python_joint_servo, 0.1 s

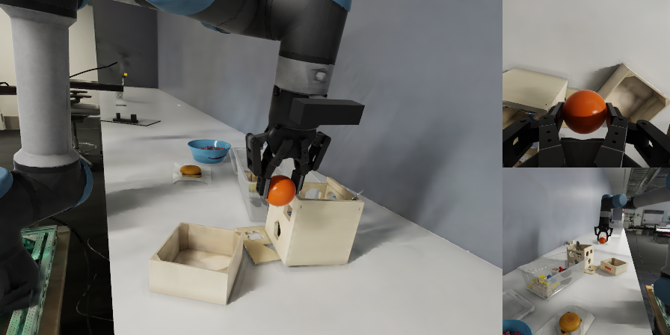R joints -228 -84 93 -93 -84 43, 459 -264 194, 1 15 -99, -100 2 -1, 49. Camera 208 -633 367, 45 84 -31, 89 -44 8
arm.servo_j([-3.971, -1.470, 1.618, -1.617, -1.463, 0.755])
arm.gripper.move(0.049)

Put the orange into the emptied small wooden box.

arm.servo_j([-3.971, -1.649, 1.863, -1.736, -1.523, 0.706])
arm.gripper.move(0.009)
